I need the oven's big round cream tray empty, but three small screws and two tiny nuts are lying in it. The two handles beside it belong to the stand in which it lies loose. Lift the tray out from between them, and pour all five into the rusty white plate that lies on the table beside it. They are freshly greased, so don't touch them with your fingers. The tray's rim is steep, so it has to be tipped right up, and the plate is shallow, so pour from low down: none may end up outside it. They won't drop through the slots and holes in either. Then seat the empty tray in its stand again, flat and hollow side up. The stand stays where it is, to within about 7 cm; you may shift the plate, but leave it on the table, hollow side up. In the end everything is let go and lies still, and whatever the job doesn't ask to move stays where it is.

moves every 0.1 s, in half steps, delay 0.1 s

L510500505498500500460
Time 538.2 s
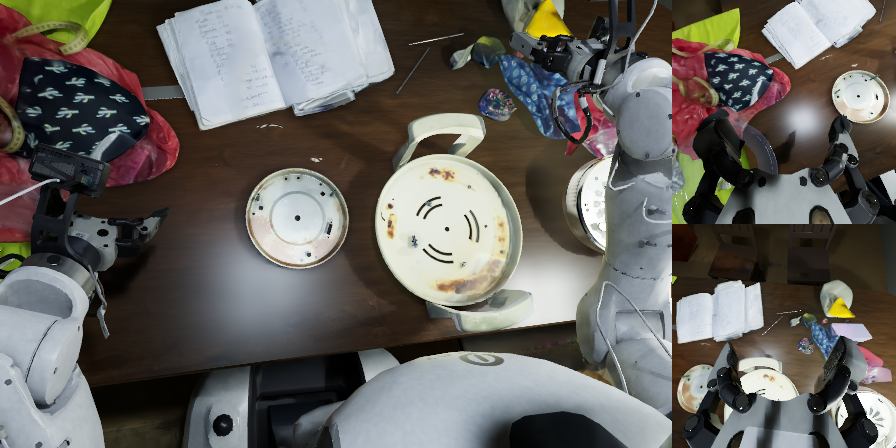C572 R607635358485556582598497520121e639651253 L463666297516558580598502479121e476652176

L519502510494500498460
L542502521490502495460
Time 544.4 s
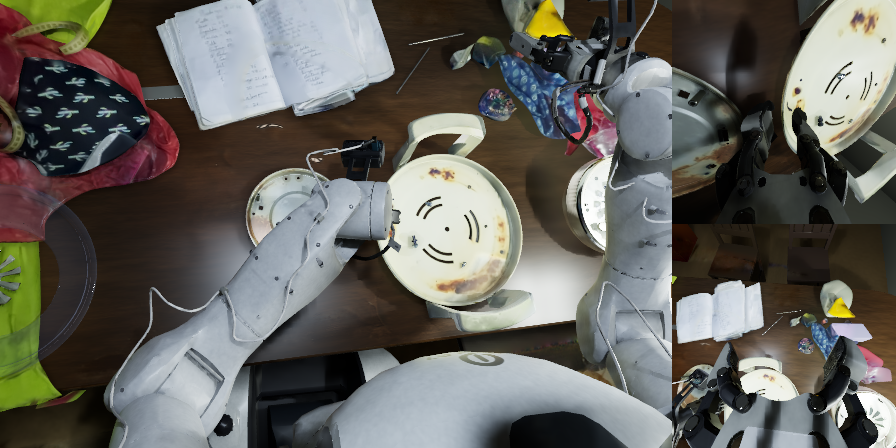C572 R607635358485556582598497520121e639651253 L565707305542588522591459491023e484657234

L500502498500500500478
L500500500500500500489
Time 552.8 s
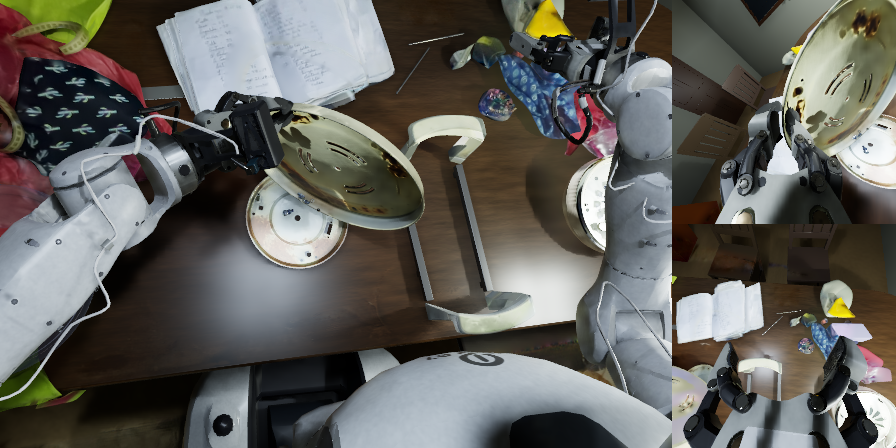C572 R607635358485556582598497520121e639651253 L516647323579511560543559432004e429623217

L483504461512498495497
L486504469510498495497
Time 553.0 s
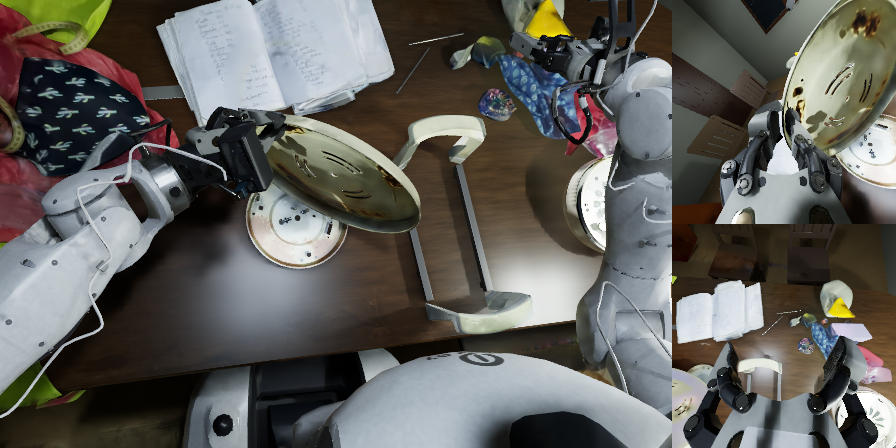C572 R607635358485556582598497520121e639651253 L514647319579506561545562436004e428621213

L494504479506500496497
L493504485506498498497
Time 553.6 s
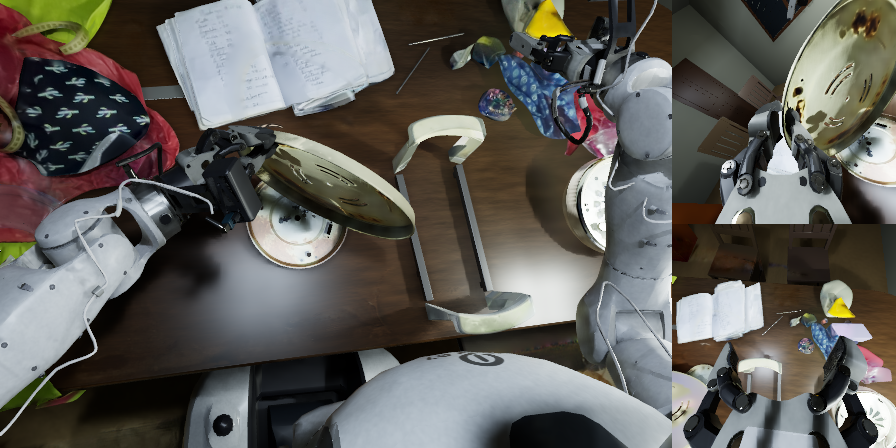C572 R607635358485556582598497520121e639651253 L512647314578498562548565441004e427619209

L493502489504498498497
L493502489504498498497
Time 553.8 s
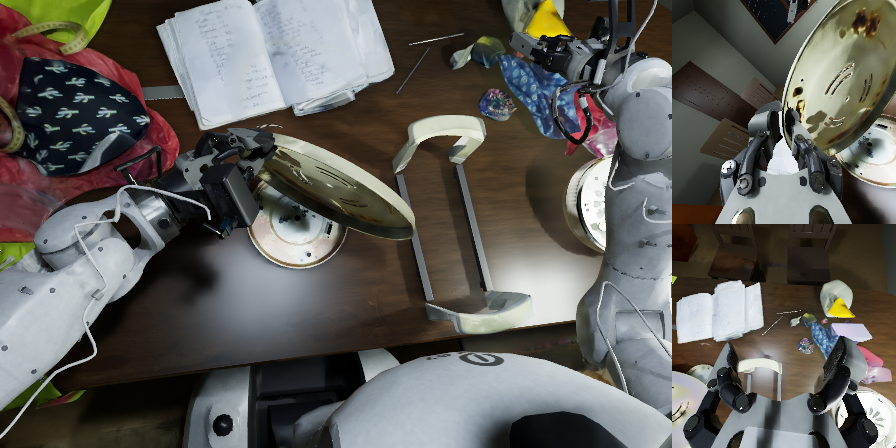C572 R607635358485556582598497520121e639651253 L511647313578497562549565442004e427619209

L495502490
L496502494
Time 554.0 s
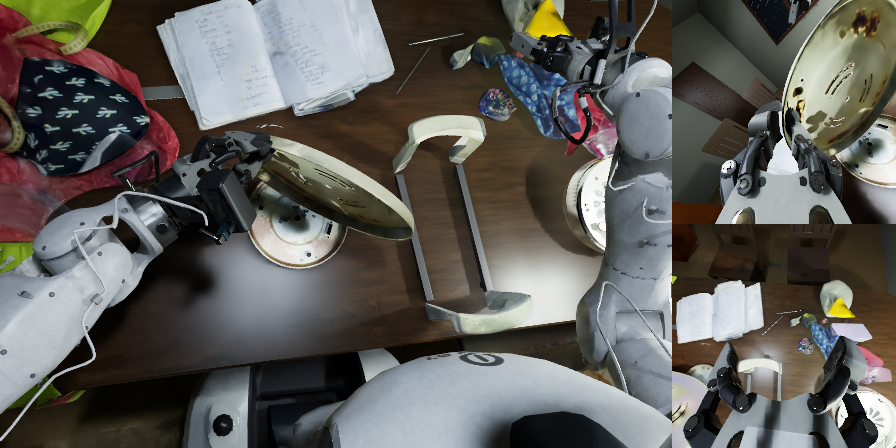C572 R607635358485556582598497520121e639651253 L510647312578495562549566443004e426618208

hold
hold
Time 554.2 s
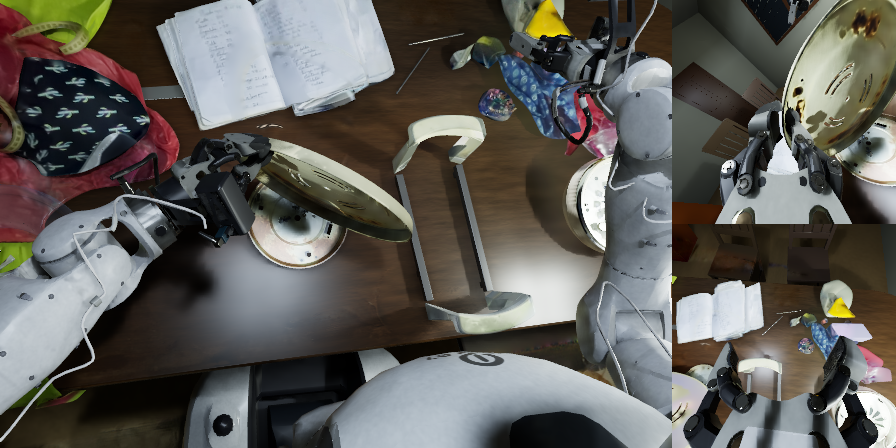C572 R607635358485556582598497520121e639651253 L510647312578495562549566443004e426618208

hold
hold
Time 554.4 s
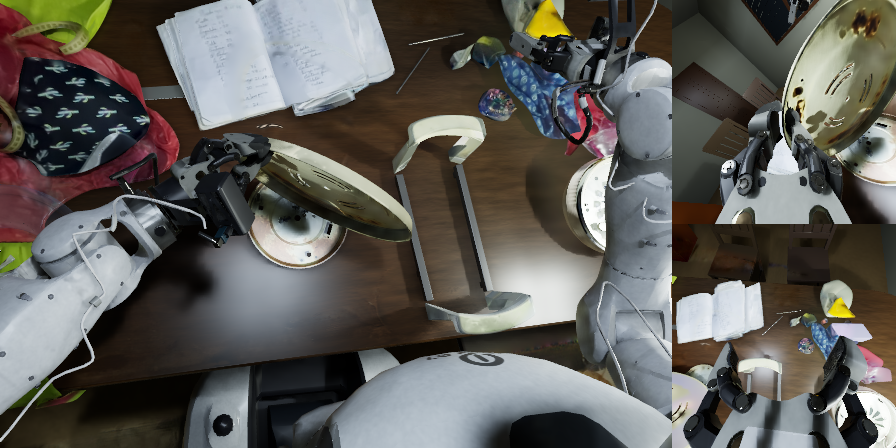C572 R607635358485556582598497520121e639651253 L510647312578495562549566443004e426618208

hold
L500498502496498500497
L498496506490494497497
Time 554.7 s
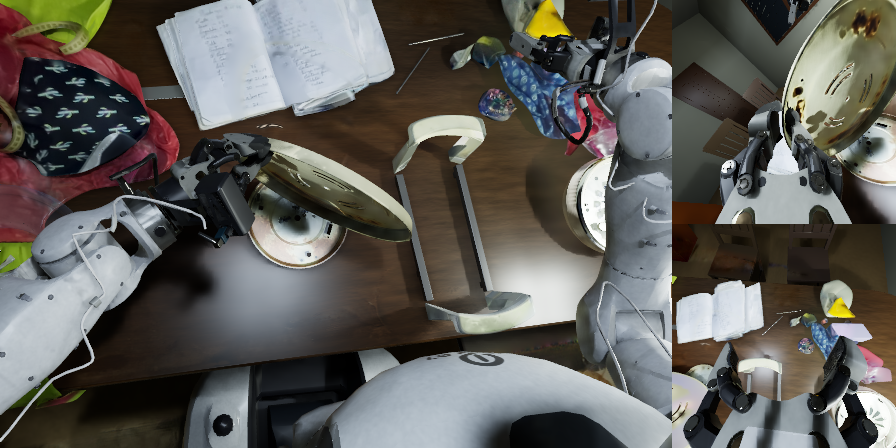C572 R607635358485556582598497520121e639651253 L510647312578495563550566443004e426618208

L505494508478490496497
L513494511468488497497
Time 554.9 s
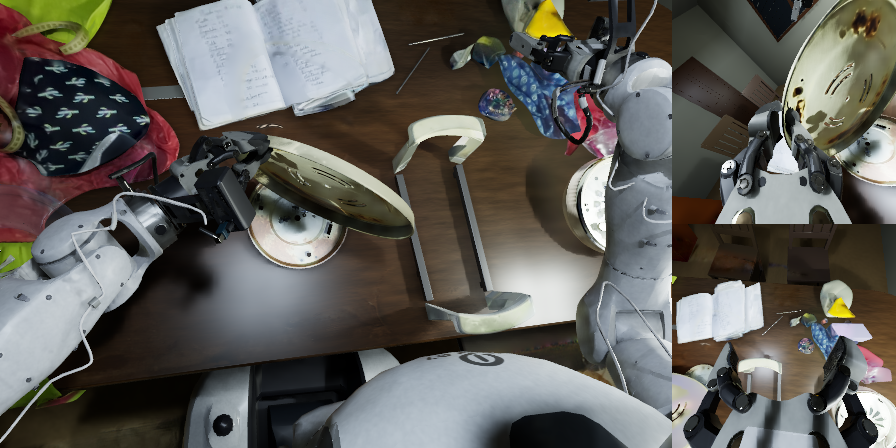C572 R607635358485556582598497520121e639651253 L510647313576498565552562442004e426617207

L531490511466488497497
L543490512466486495497
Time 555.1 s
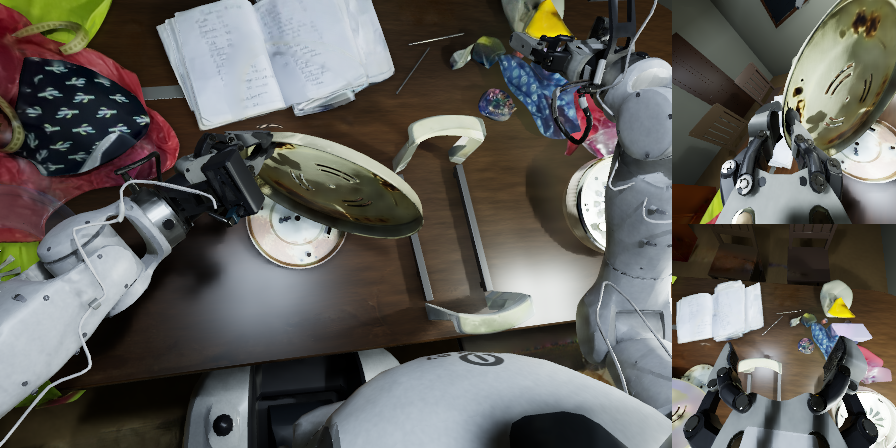C572 R607635358485556582598497520121e639651253 L511647314572506569556554437004e425615208

L556490507466486493497
L560492505468486495497
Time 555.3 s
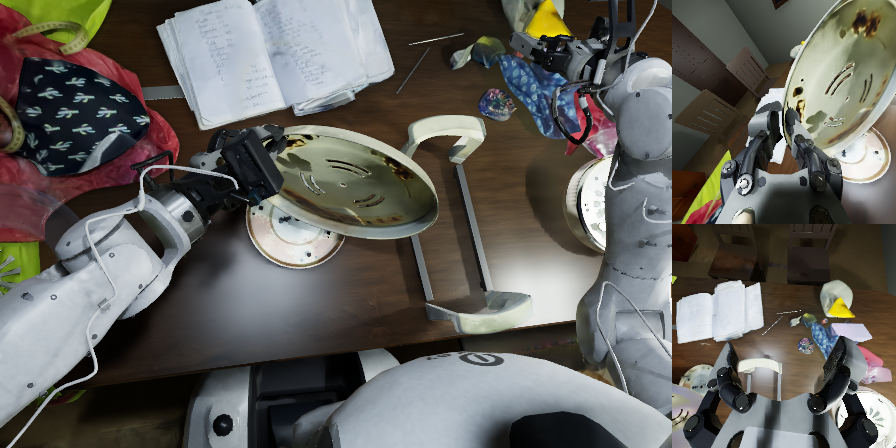C572 R607635358485556582598497520121e639651253 L515647315568514572560545434004e426617209

L562494505468488493497
L562494503466488493497
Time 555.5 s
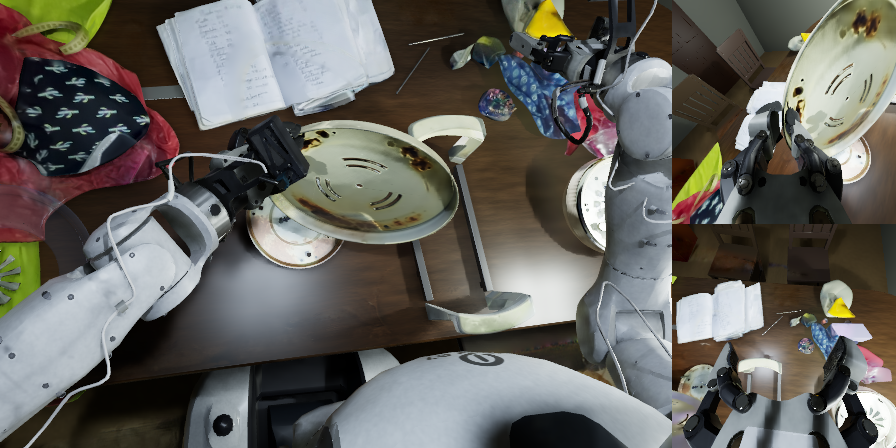C572 R607635358485556582598497520121e639651253 L521647316564522573565536433004e428621211

L560498503466486493497
L562500501468486493497e555572545
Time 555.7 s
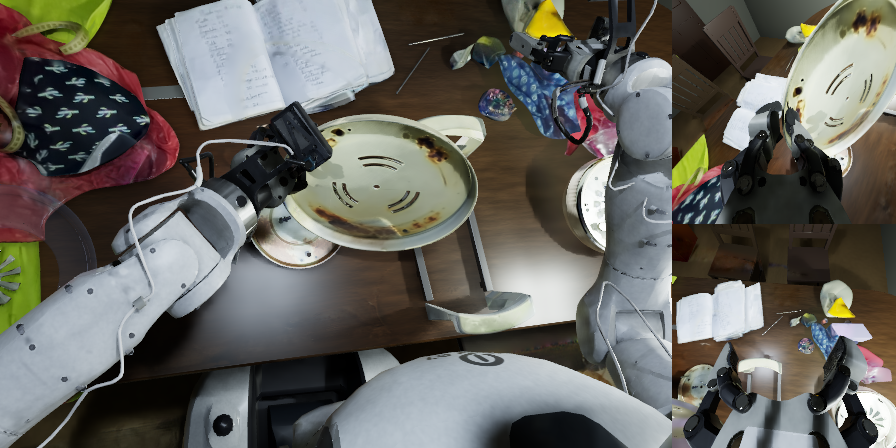C572 R607635358485556582598497520121e639651253 L526648316560531574569526433004e431627214

L564508497466488493497e562570549
L565510495466488493497
